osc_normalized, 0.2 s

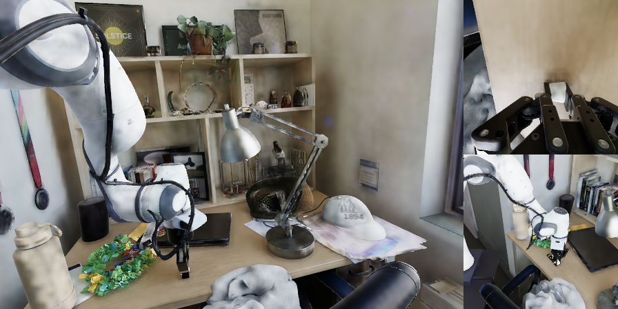R 543 28 14, 0 0 -100, 83 56 0, 20. Camera 59 -393 489, 89 42 -19, 42 -91 -7

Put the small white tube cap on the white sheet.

[-0.005, -0.001, 0.014, -0.002, 0.001, 0.008, 1.00]
